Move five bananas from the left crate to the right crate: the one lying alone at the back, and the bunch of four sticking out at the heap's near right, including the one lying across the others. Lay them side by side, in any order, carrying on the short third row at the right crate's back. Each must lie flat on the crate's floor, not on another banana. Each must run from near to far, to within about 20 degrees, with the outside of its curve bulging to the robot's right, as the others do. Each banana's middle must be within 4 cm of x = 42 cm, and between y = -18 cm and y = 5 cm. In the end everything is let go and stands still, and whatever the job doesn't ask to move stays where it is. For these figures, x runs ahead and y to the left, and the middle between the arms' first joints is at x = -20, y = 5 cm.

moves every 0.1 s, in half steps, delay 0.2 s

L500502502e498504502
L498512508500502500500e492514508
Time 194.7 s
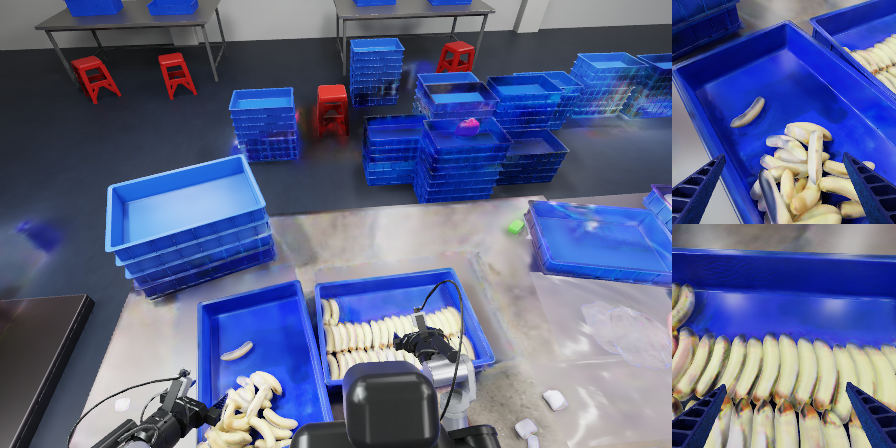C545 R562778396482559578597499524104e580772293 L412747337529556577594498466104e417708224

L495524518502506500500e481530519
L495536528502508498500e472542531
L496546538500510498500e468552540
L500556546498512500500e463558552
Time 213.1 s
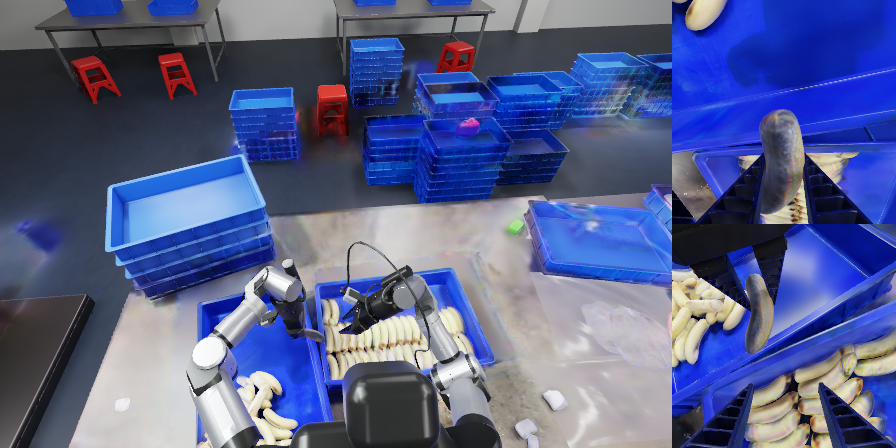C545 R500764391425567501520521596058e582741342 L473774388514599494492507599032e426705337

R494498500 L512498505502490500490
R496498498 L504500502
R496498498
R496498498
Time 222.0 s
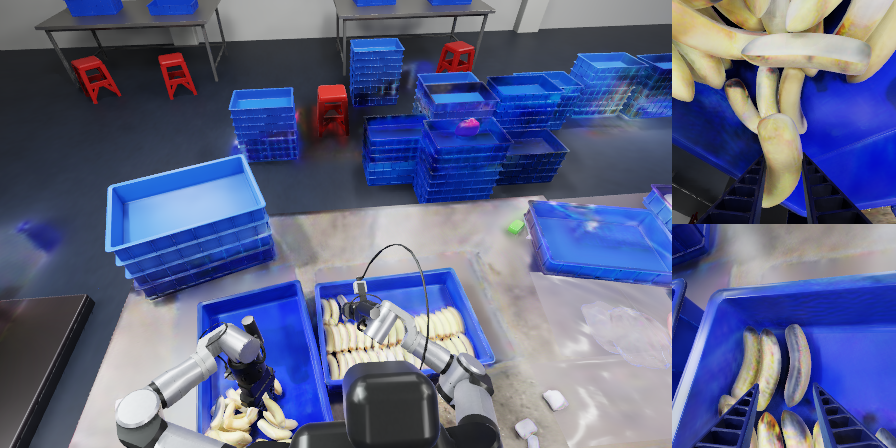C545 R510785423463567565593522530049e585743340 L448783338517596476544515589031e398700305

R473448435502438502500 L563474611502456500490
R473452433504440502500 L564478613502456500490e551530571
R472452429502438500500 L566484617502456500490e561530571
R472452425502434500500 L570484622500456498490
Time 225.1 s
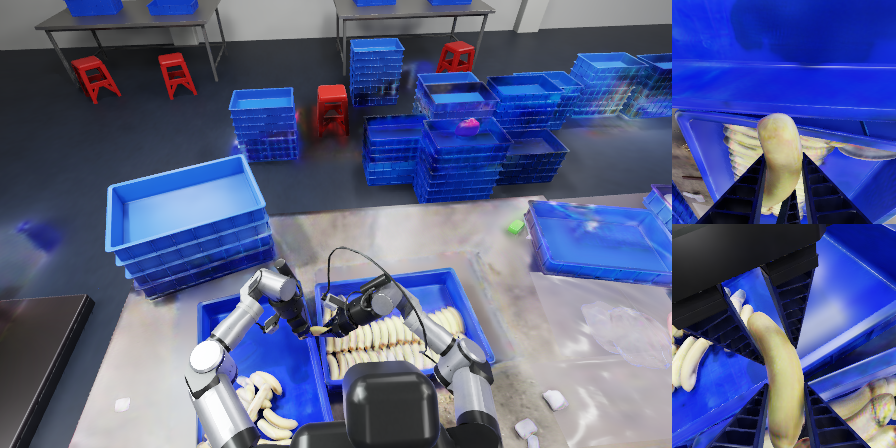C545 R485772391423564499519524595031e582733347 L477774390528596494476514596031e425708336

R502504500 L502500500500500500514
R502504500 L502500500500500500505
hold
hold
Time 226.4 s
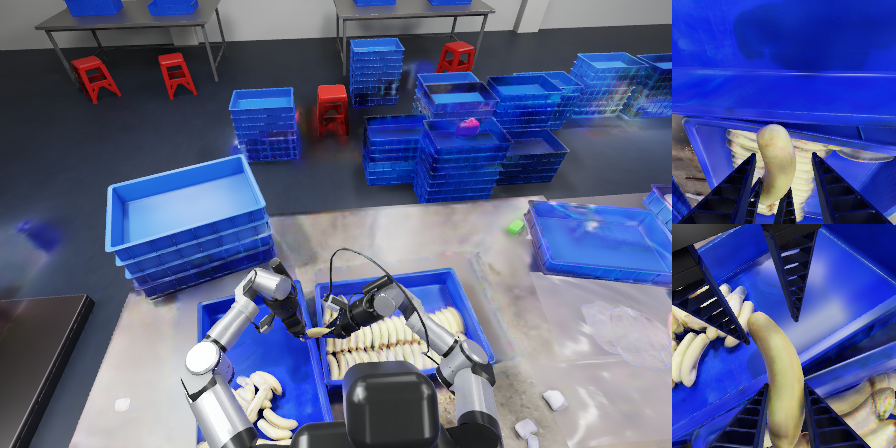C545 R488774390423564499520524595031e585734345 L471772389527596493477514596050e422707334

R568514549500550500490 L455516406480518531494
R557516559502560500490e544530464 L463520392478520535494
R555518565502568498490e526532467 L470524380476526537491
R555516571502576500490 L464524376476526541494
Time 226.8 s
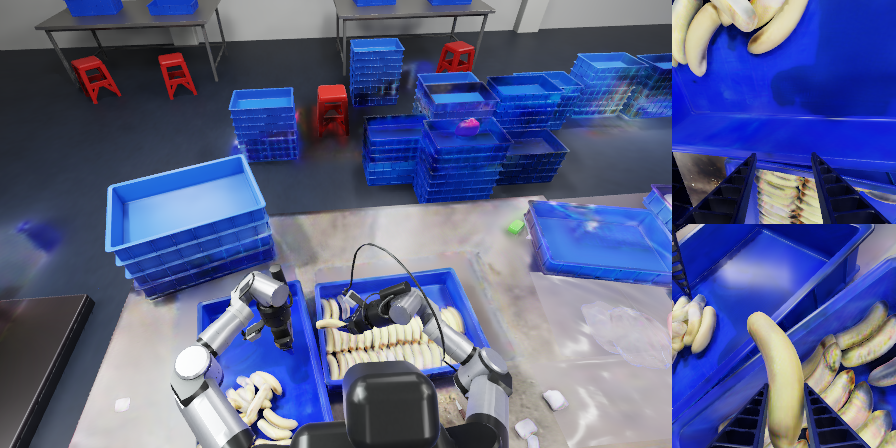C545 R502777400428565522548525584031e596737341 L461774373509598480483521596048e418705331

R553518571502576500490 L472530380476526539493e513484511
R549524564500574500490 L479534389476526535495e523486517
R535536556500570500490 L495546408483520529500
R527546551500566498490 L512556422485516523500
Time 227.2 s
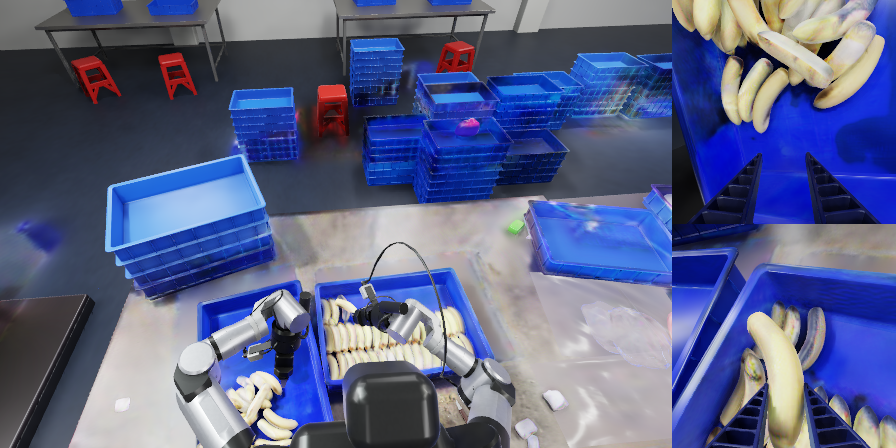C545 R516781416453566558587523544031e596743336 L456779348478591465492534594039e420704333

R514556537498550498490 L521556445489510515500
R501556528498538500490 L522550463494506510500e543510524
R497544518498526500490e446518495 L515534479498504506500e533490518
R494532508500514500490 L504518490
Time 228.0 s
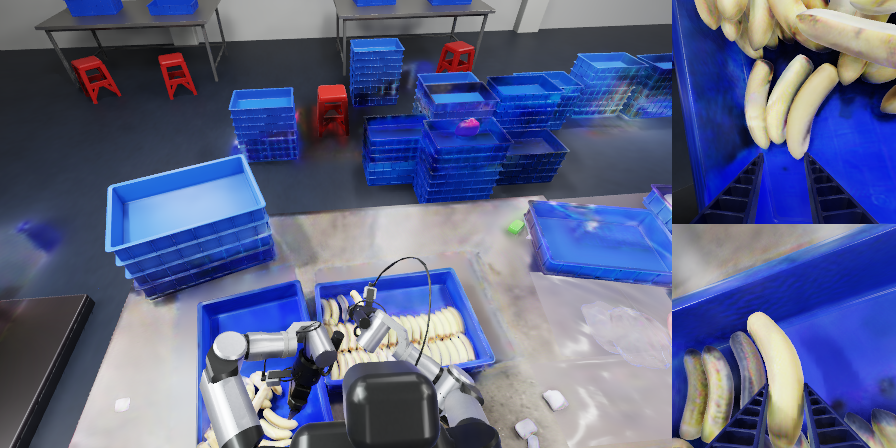C545 R522797428490566574597522493031e577752335 L461794332460583460496542591037e431708340

R494496500
R494496500
R494496500
R496496502
hold
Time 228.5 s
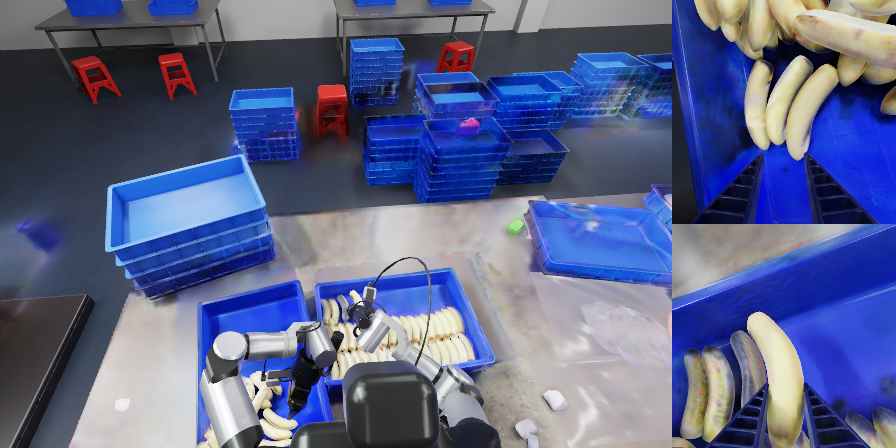C545 R521797427490567574597523492031e577752335 L461794332460582460496542591037e431708340

hold
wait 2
R498508504 L502512500
R496516510500498498490 L504524498
R493530518 L504546492
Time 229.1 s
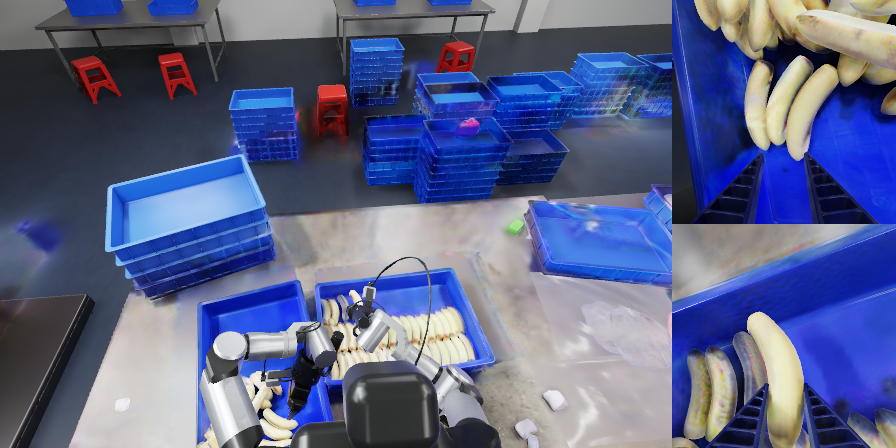C545 R521796428490566574597523493031e576752335 L461794332460582460496542591037e432708340

R491542520502496498490 L502560490e520522507
R495546514 L499558488496498502500e518520505
R500544508 L492548494
R500536502e498496504 L496534494
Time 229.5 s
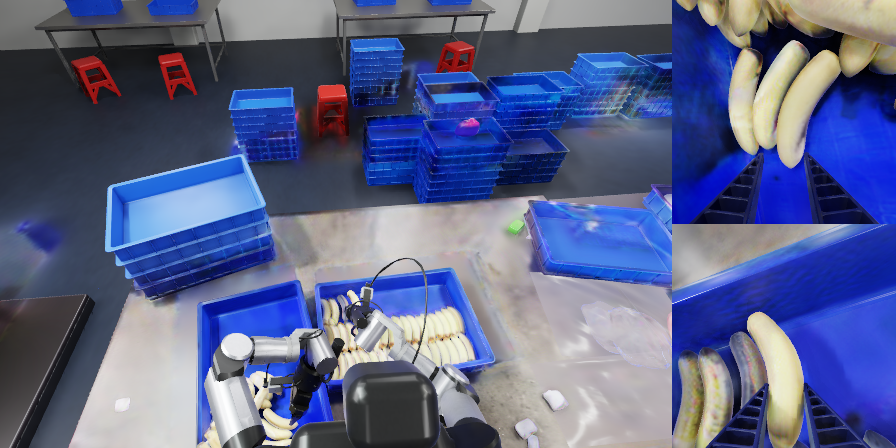C545 R519802431489566574597523494031e574751335 L461804331460582460496542591037e434713340

R500530500e502494506 L498522492
R508516502500498498514 L502512496
R514510505 L500508496
R510504504500500498507 L502504498502500500480
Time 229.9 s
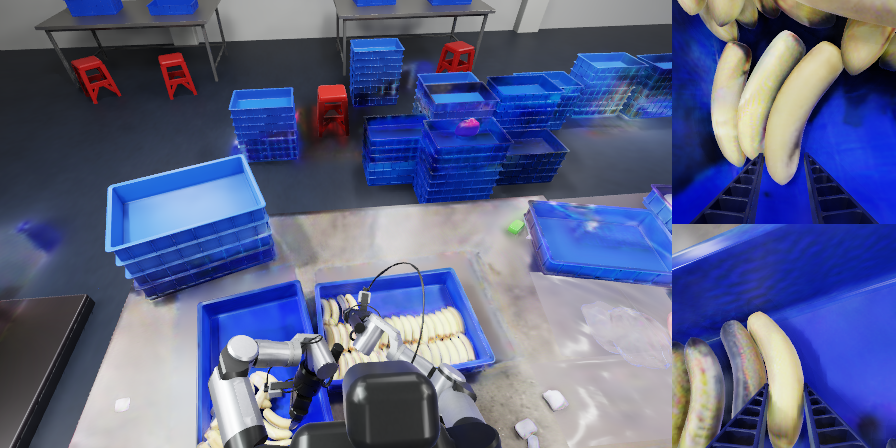C545 R517809431488566574597523495032e572751336 L460810330459582459495543590037e435716340

R508504500 L502502498500500500480
R506502500 L502502498500502498486
R506502500 L502502500500500498486
R506502500 L502500500500500500486
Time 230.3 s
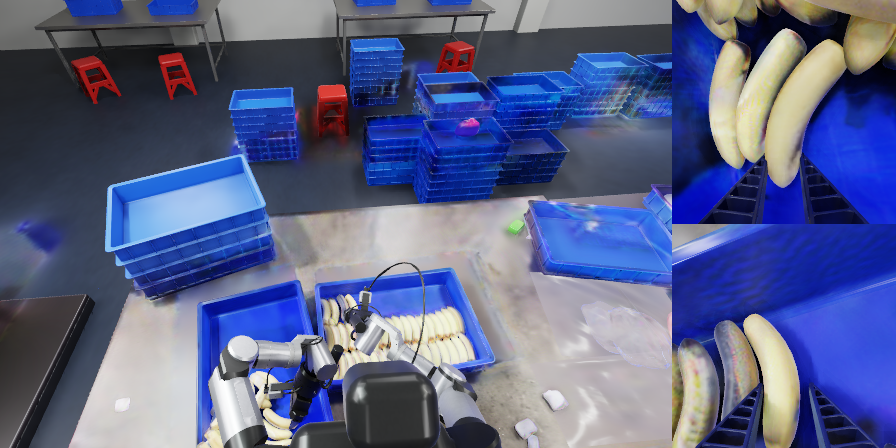C545 R518810432488566574597523495041e572751336 L460811329459582459495543590028e435716340

R506502500
R506502502
R506502500
R504502500
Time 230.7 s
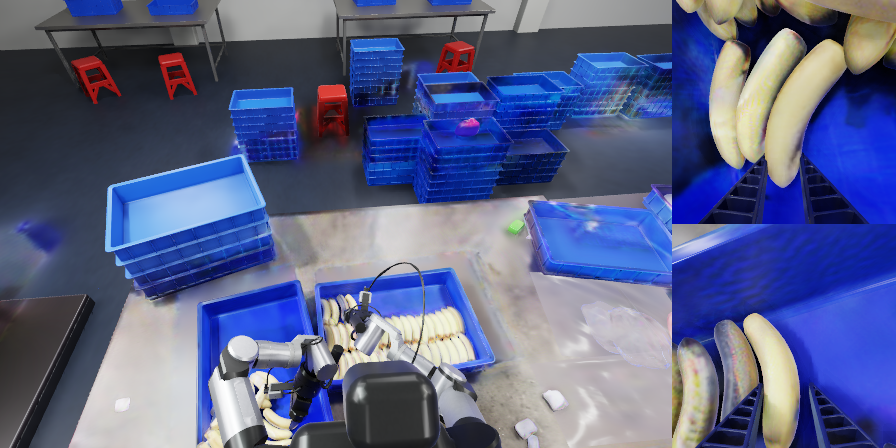C545 R518810432488566574597523495041e572751336 L460811329459582459495543590028e435716340

hold
hold
hold
R502492500 L506492502
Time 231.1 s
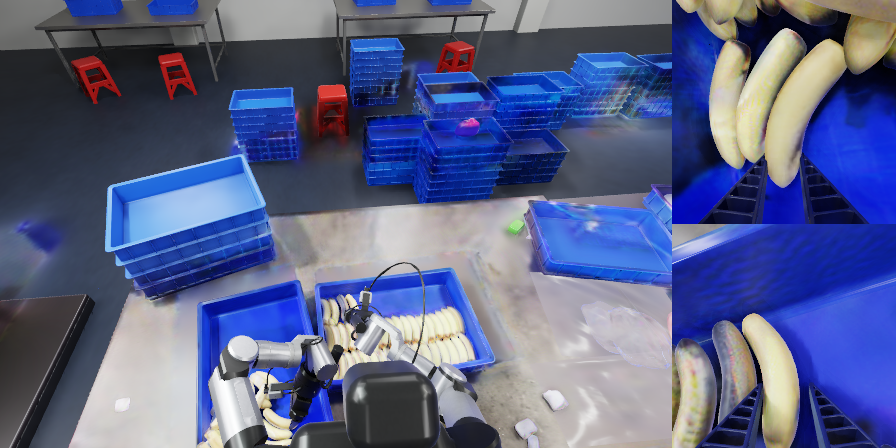C545 R518810432488566574597523495041e573751336 L460811329459582459495543590028e435716340

R504482500 L510482504
R508456498502498500500 L517460513
R508436498502494500500 L521440519502502500490
R506418492502482502500 L521422529502512498490
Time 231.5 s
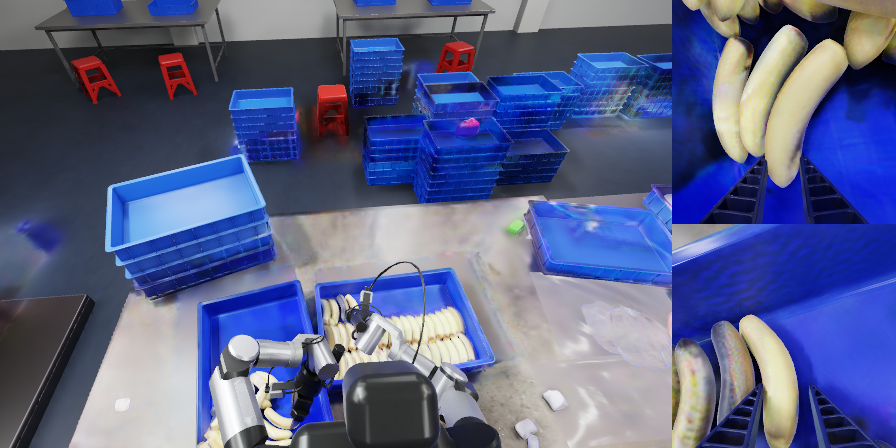C545 R519808431489567574598522495041e575750336 L462809330460582459495543590028e436715341

R505404486502474502500 L516412533500518500490
R499400478502462502509 L508408544502534500490
R488404469502452502509 L501410554502548500490e534420508
R482420469502452502506 L497426566502560500490e542422506
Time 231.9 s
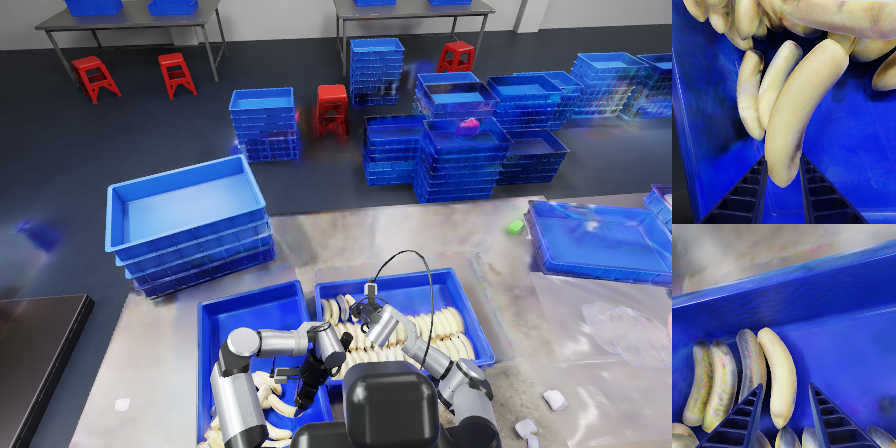C545 R521793428478567571597521510043e585746338 L466793335456582463505543590028e439706343

R474440467502452502500 L490444576504568502490
R472458465502454504500 L490462578502574504490
R472466465500456504500 L494474580502578502490
R470472464500458502500 L494480578502576502490e508456492
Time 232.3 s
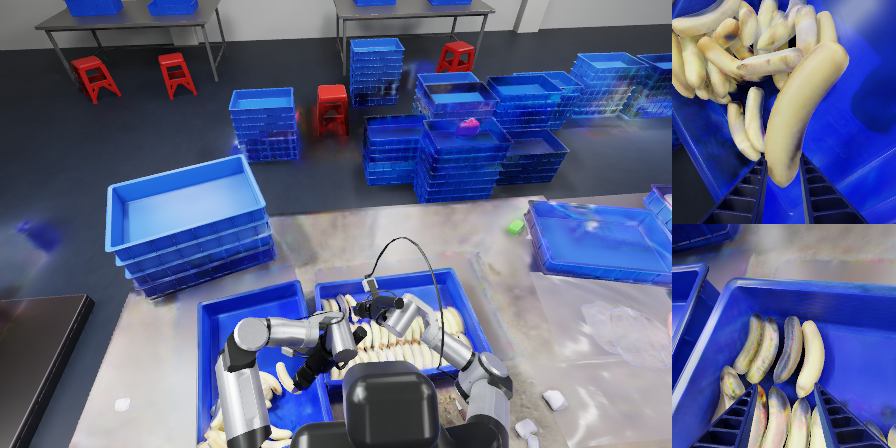C545 R517780420453567557587522544050e596738339 L465780349445583488546542578028e445694343

R473472471500462502500 L494482574500572502490e497454488
R474472469500460502500 L494480574502574502490
R474472467500458502500e483492511 L496482572502576500490
R472472467500458502500e475492515 L503486558500578500490
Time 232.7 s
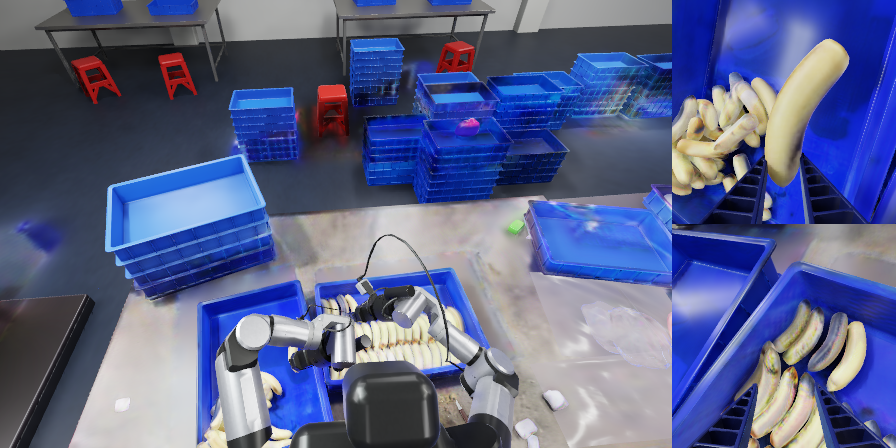C545 R511775411437567539568524570050e599734341 L465777366447582520581542541028e446687342

R462472460498458504500 L510488547502578500490
R464472462498458504500 L516492533502578500490e427508472
R464472460498456504500 L519494525500578502490e420518466
R466472462498458502500 L523500517498574500490
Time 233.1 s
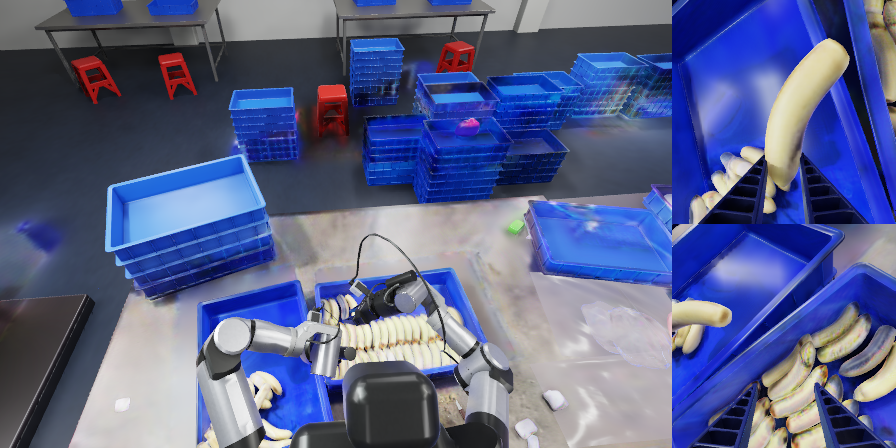C545 R506771403428567516542524587050e594731344 L467774378468582547590542488028e435683337

R466474464498460502500 L523498517500570500490
R468476468498464502500 L515498515500562500490
R471482471498468502500 L511498513500554500490e444514457
R479486479500478502500 L505498512500536500490e459516470
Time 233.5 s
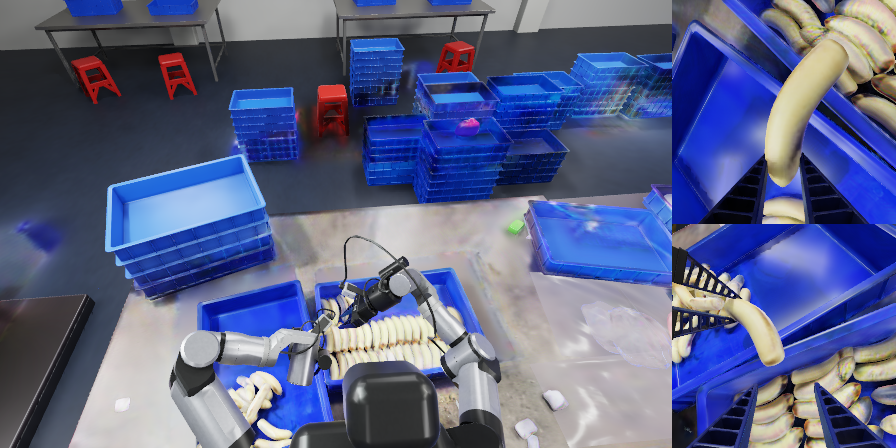C545 R500766396426567492513526596050e585727349 L472774383498582557570542442028e421685330

R483490485500486502500 L506498508500522498490
R489494489500492502500 L502496506502510498490
R490496494 L496498504
R492498496
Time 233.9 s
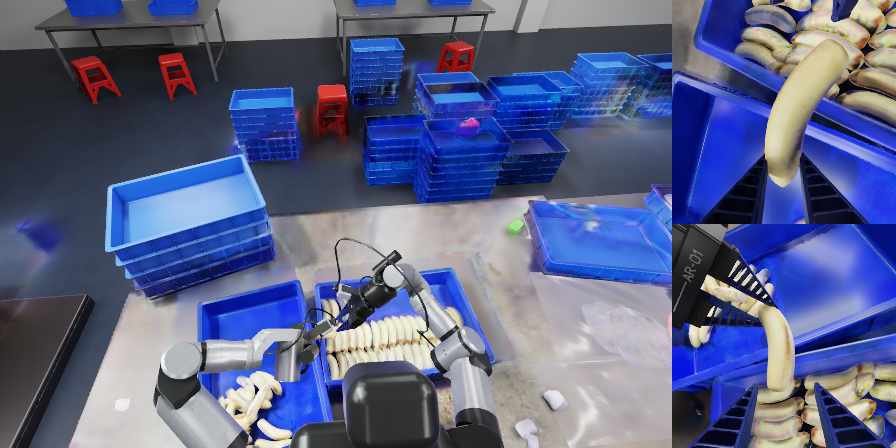C545 R498764392427566482499526597050e579723351 L474774384513582556553542426028e414687324

R492498498
R492498498
R494498498
R496498498
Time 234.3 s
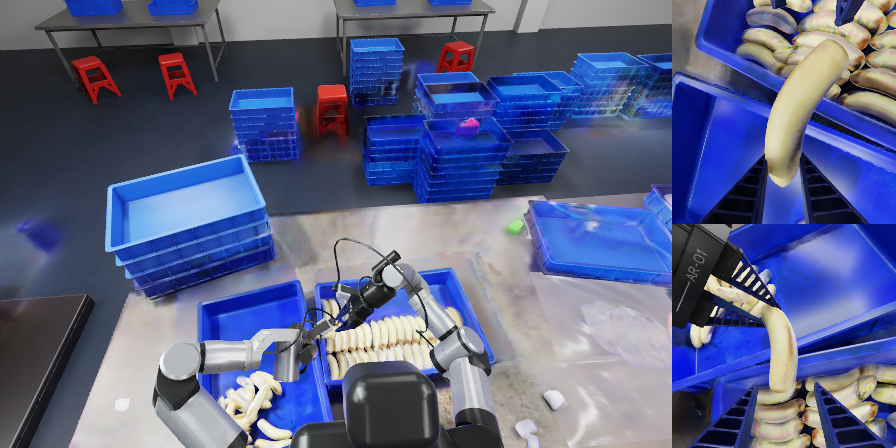C545 R497764392427566481499526596050e579723351 L474774385513582556553542426028e413687324

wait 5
R492506498
R486512495
R472526493500500496500
R462538490
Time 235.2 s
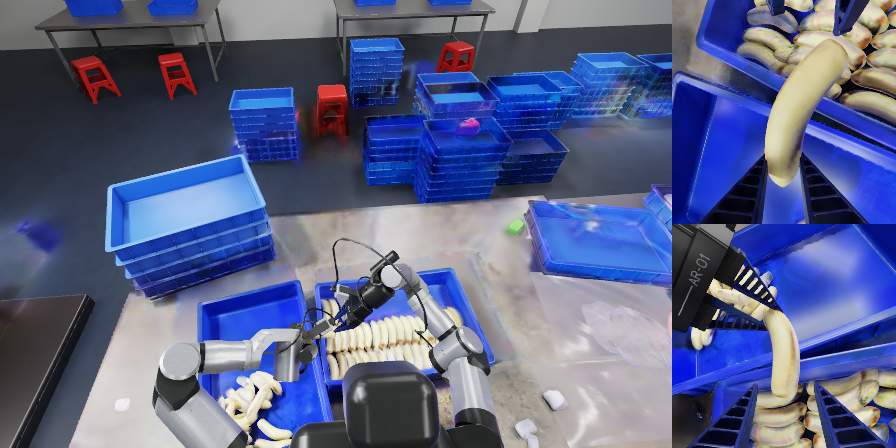C545 R495764391427565481498526597050e577724351 L474774385513582556553542426028e413687324

R463536488
R468534490500500498500
R482526495500500498483
R492516498500500500483
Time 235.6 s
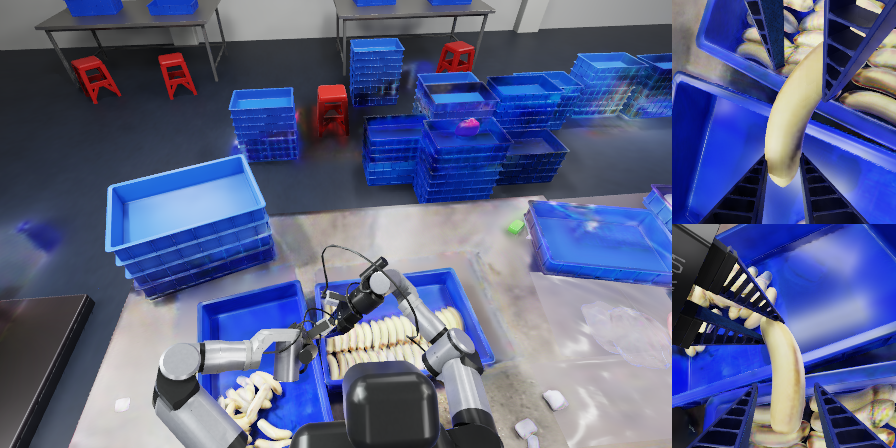C545 R488770389428567481498526597050e573726351 L474774385513582556553542426028e413687324

R500510502500500500471
R500506500500500498479
R502504498500500498483
R502504498500500498483
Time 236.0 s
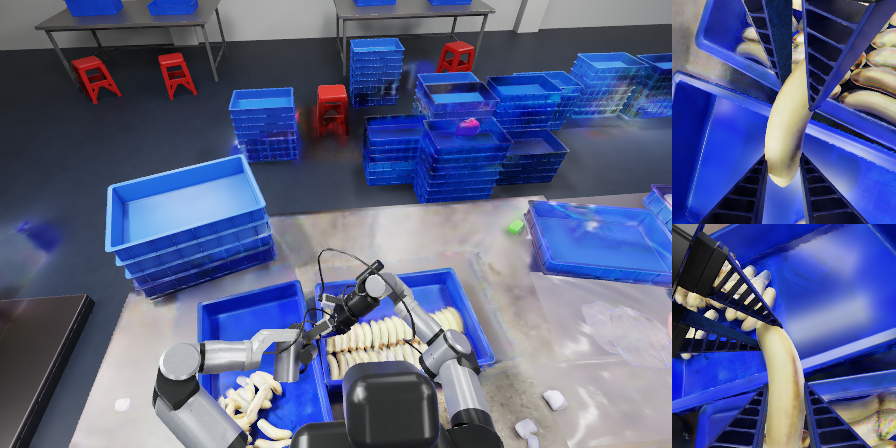C545 R485772389428567481498525597032e571727350 L474774384513582556553542426028e413687324

R502504500500500500483
R502504500 L500498500500500500514
R502504500 L500498500500500500511
R508502500 L486494495500500500519
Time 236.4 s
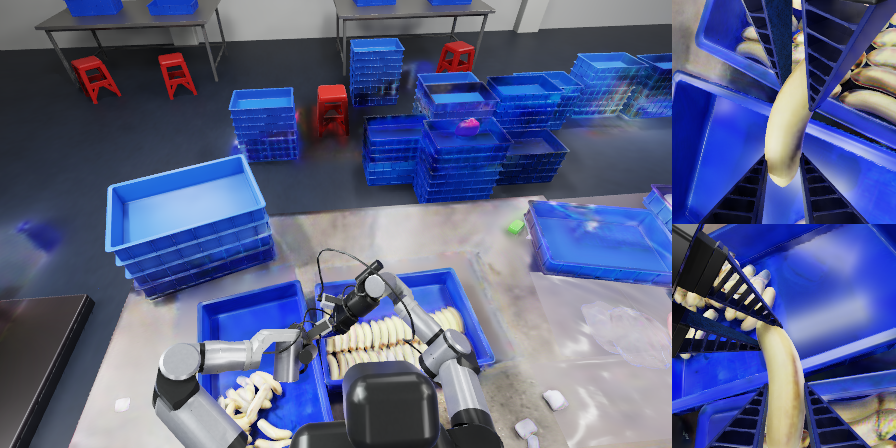C545 R485772389428567481498525597032e571727350 L474774384513582556553542426030e413687323

R512500505 L473494487500500500512
R535498514500504500490 L457492480500492502509
R557498523500508500490 L447494473498484502500
R570502538500524500490 L455496474498468500500
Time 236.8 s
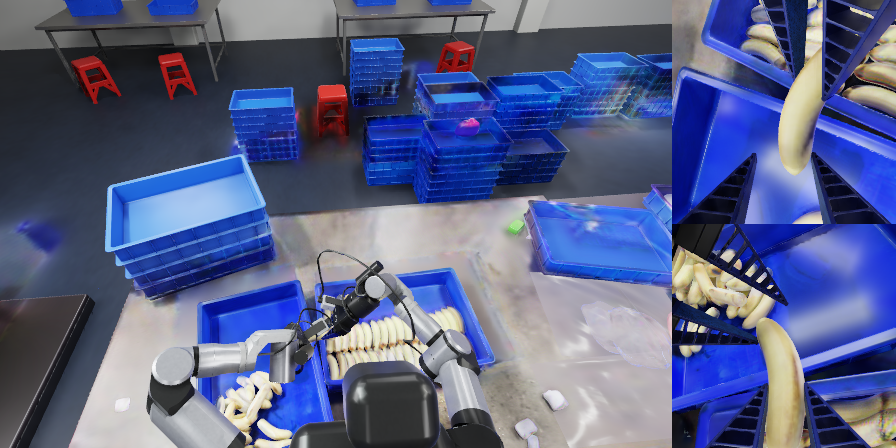C545 R487773388429567480498526597032e573727350 L470772384513581557554542427050e411686321

R572504548500538502490 L467498476498454500500e509514518
R577512562502558502490 L487500483500440502494e541522556
R577516570502572500490 L493506484500426500494
R577518570504576500490e573544448 L497506488500424502492
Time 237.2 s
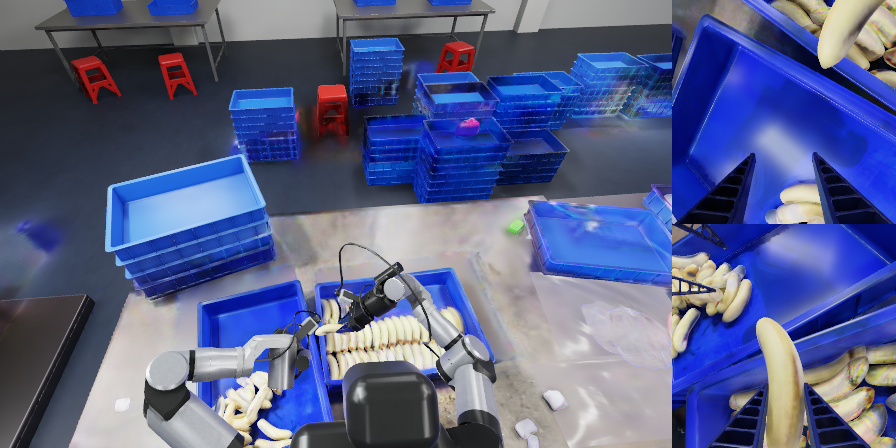C545 R500775396426567496519527594032e585731347 L461771379496582558573542446051e411686321

R573516570504576502490e553542451 L494500492502422502495
R573514570504576504490 L491502482502422502493
R577514572504578502490 L486504469502422502495
R567522567502576500490 L473510443500422502500
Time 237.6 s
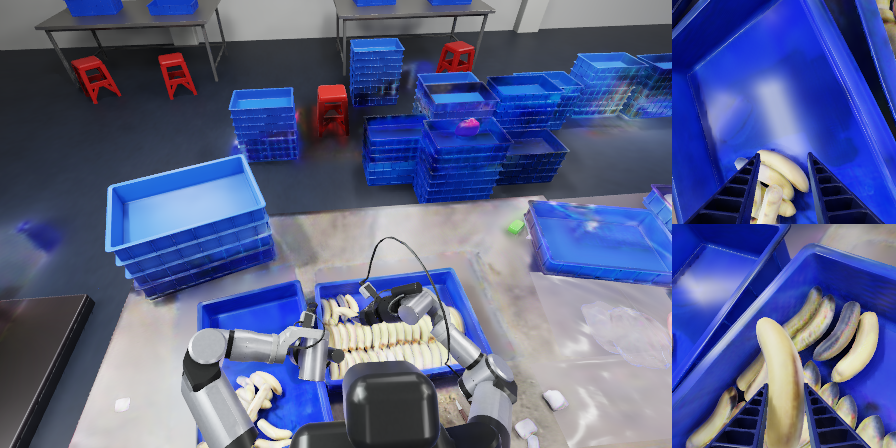C545 R516780411436567538568527568032e599739338 L460772376464581546591542496042e426691335

R557532561502572500490 L462516420500424500500
R530548544500560502490 L451524397500426502500e496500498
R518560535500552502490 L448526383498426502500e484494491
R507554522500538500490e438538491 L448526383498428502500
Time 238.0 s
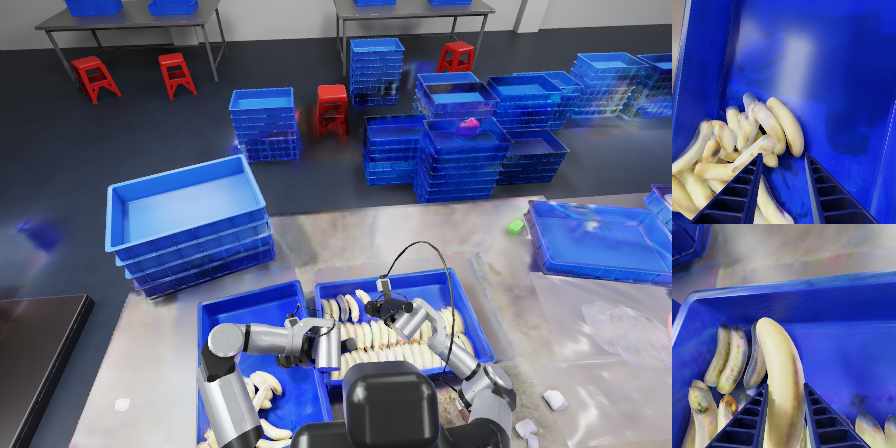C545 R530785426466566567594526522032e597745334 L455774362445581520578541547039e433694339

R499544514500524500490e450528492 L454528386498430502500
R500520508500512502490 L475540401496440502500
R502506504 L494550418498448502500e492510498
R502498504 L513558437498458502500e512514509
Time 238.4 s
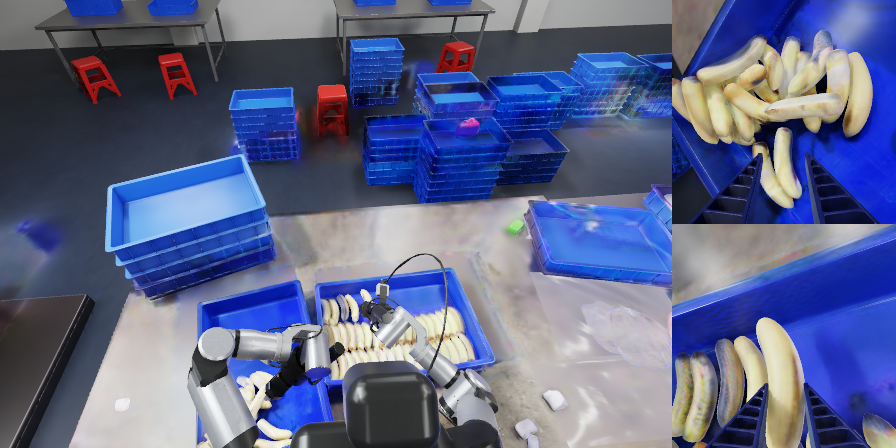C545 R531795430483566574596527498032e587752332 L446780340442581489543541581039e427695337

R502498504 L522558453498466502500
R500496504 L520546467496478500500
R500496504 L511530477496486502500
L505514486498492502500
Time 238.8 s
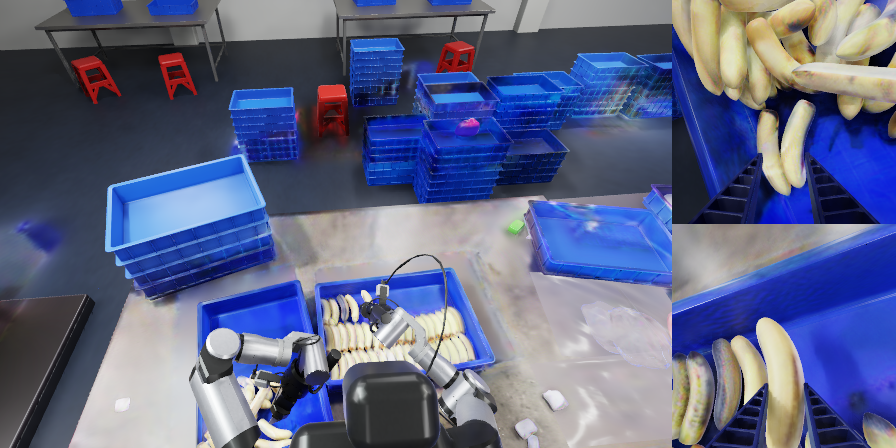C545 R531796430484566574596527498032e586752332 L449791328448581473518541589039e428699338

L500504492
L496500494
L496502496
L498502496
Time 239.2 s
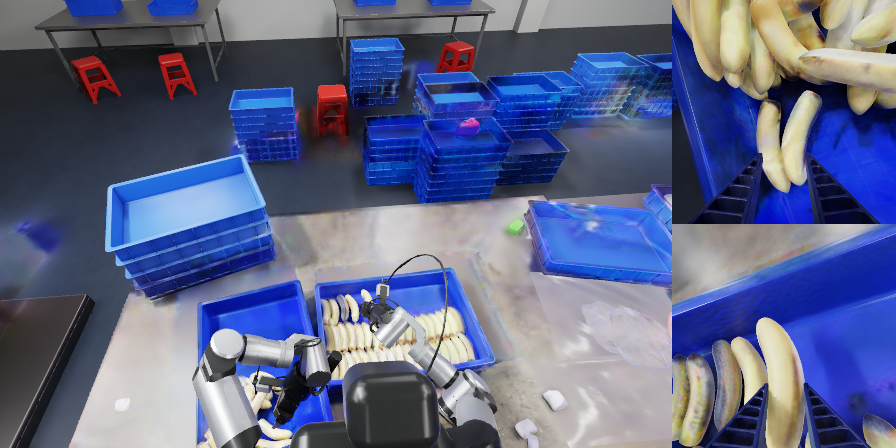C545 R531796430484566574596527498032e586752332 L450794327449581470513542590039e429702339

L498502494
L498500496
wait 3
R496508504 L500512496
R492514510 L502524492500502500500
R487530513 L503546488
R483540517500498500490 L503562486500504498500
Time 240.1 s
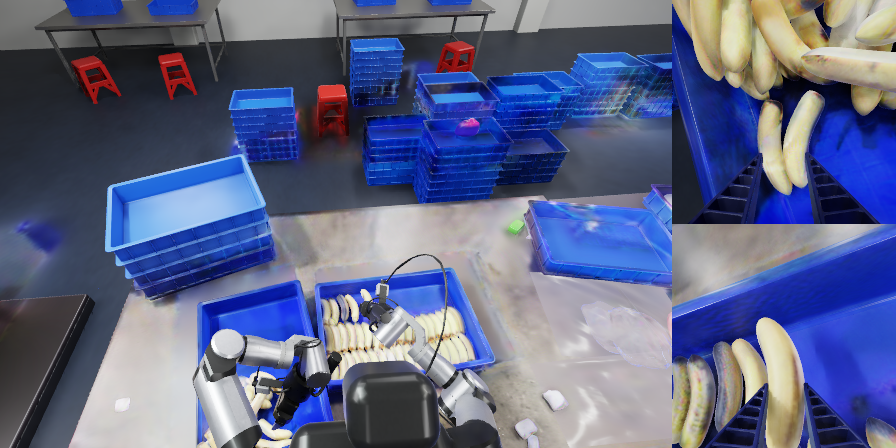C545 R530796431484565574596527497032e585752333 L450795326449580469513543590039e430703339

R487548511 L497560486
R496546506 L493550490
R500540500 L494534496e490542492
R500532498 L496522496e489536489
